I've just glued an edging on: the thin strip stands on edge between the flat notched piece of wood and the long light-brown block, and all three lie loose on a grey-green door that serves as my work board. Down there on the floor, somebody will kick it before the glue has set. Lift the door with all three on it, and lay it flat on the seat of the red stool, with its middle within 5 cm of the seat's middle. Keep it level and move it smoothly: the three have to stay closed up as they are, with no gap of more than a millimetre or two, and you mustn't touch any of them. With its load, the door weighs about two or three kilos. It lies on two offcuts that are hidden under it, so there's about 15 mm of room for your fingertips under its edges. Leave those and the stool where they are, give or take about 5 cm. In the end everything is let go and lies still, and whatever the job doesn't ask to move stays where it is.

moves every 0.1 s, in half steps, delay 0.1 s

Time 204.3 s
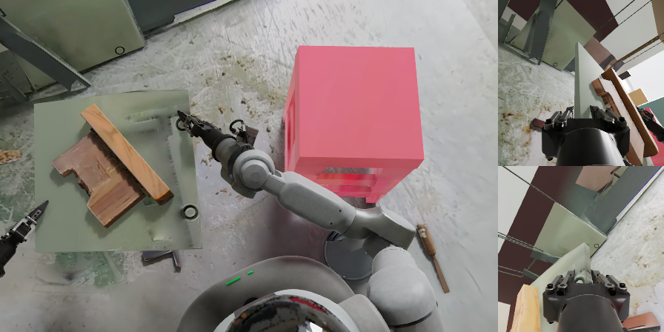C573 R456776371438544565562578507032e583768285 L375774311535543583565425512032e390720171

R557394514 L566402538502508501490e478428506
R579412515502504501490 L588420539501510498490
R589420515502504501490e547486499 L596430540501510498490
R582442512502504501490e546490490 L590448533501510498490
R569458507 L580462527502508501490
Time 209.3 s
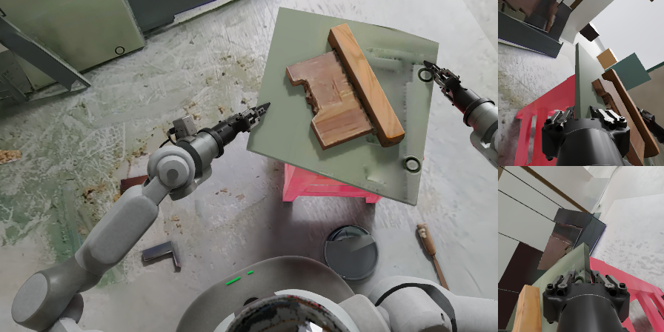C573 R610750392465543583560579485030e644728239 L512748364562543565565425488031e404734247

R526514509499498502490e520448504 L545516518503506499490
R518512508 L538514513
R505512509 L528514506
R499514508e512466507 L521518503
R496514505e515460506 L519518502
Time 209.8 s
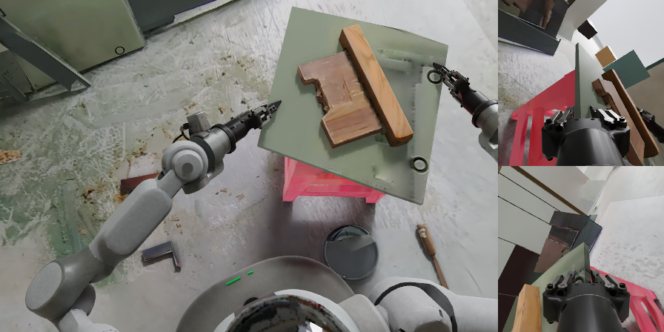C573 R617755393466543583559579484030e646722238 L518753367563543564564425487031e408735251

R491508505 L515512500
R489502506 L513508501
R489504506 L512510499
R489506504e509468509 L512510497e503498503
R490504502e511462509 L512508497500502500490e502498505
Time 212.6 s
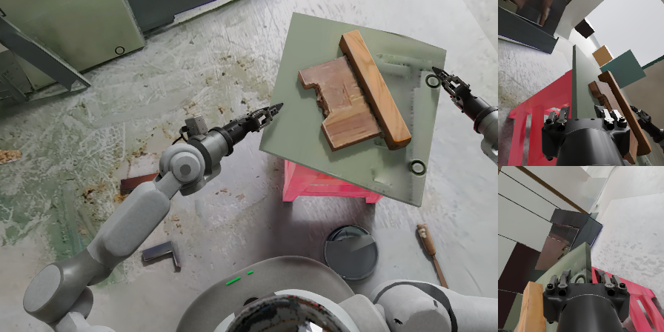C573 R618757390463542583559579486050e649709237 L517755366566541563562423485052e406735249

R554460447497504497517 L438470466498498505517
R553456440496506498514e496464439 L441462461498498504514
R545452443496504498520e496450444 L446464459498498504519
R541456448497502497513 L452468461498500504513e459464460
R533470464497504497508 L464482473498500505508e468466473
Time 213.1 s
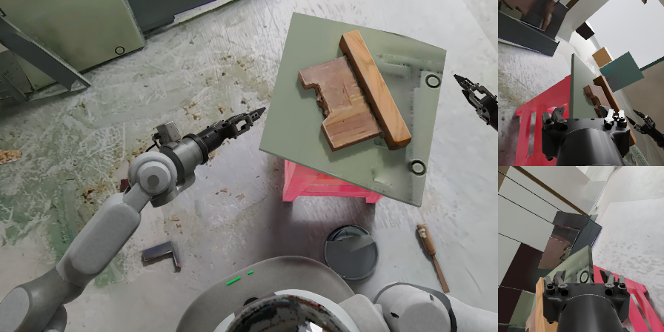C573 R625744377463542583559579486073e648704224 L505742357566541563562423486075e397729240

R530488476496504498500e498452479 L472498483499498506500
R521502487e502452495 L485516489
R521512496495504496500 L487522499
R517512501 L490524502
R515512500 L490524502496498505500
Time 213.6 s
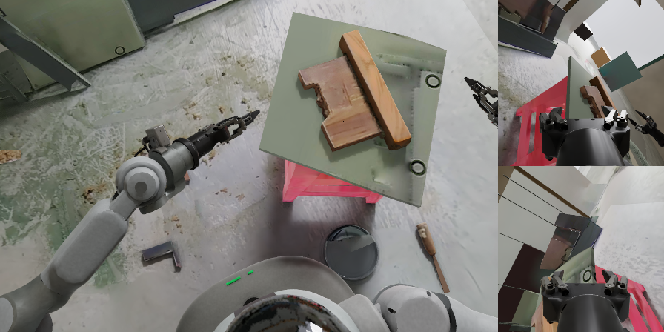C573 R628740372464542583560579486078e648698219 L501737354566540564562423484079e393725237

R517512501 L489524504496498505500
R518514499 L490524502
R511510500 L493518501
R504506500 L496514500
R502504501 L496508500
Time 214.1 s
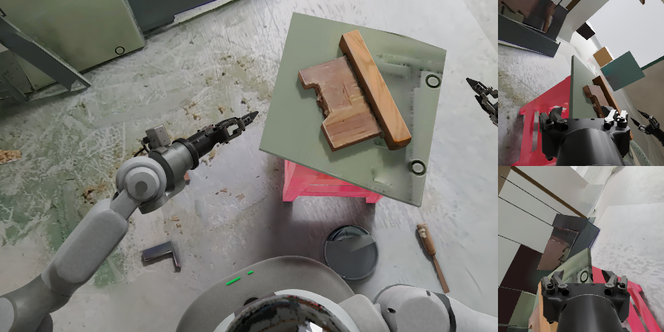C573 R629741372465544583560578484078e648698219 L501740354565542563563424486079e393725237

L497504501
hold
hold
hold
hold
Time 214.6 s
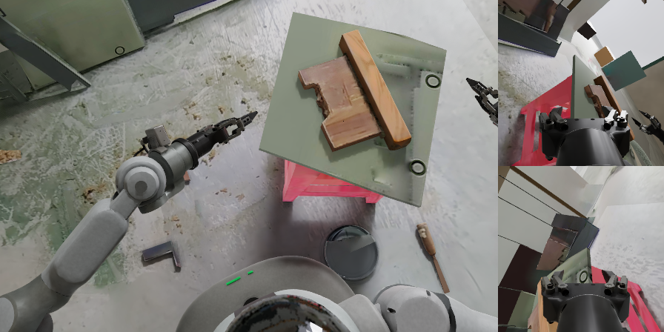C573 R630741372465544583560578484078e648698219 L500740354564543563564424486079e393725237

hold
hold
hold
hold
hold
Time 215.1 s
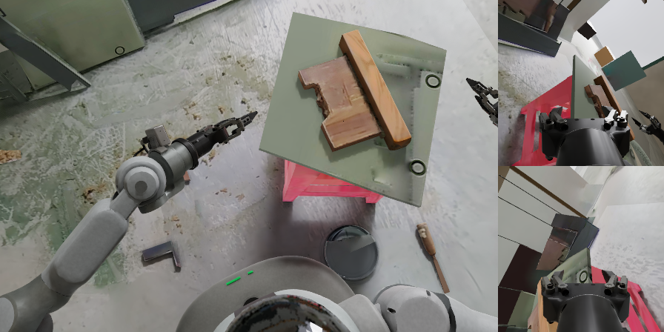C573 R630741372465544583560578484078e648698219 L500740354564543563564424486079e393725237

hold
hold
hold
hold
hold
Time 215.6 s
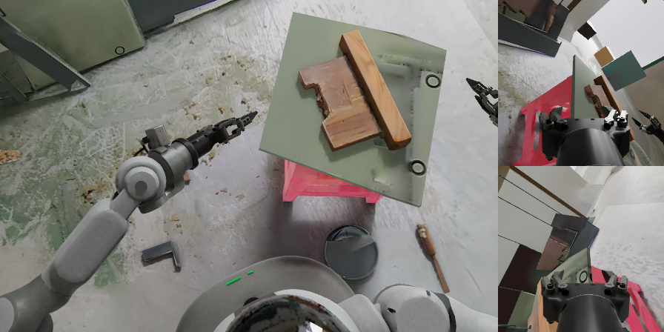C573 R630741372465544583560578484078e648698219 L500740354564543563564424486079e393725237

done
